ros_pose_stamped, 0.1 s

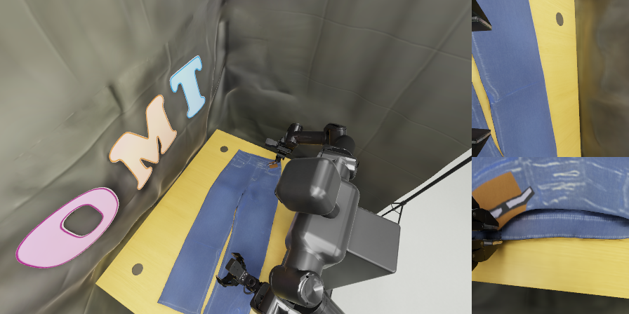R 281 -540 19, 15 1 -99, 13 -99 1, 10. L 260 225 171, 81 -12 -57, -14 -99 2, 107. Camera 118 365 1309, 27 -50 -82, -88 -48 0
right_pose: {position: {x: 0.2815, y: -0.5400, z: 0.0188}, orientation: {x: -0.995, y: -0.064, z: -0.077, w: 0.001}}
right_gripper: {position: 0.0095}
left_pose: {position: {x: 0.2601, y: 0.2249, z: 0.1710}, orientation: {x: 0.884, y: -0.057, z: 0.462, w: 0.039}}
left_gripper: {position: 0.1074}

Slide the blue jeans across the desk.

right_pose: {position: {x: 0.2736, y: -0.5366, z: 0.0138}, orientation: {x: -0.996, y: -0.064, z: -0.069, w: 0.005}}
right_gripper: {position: 0.0000}
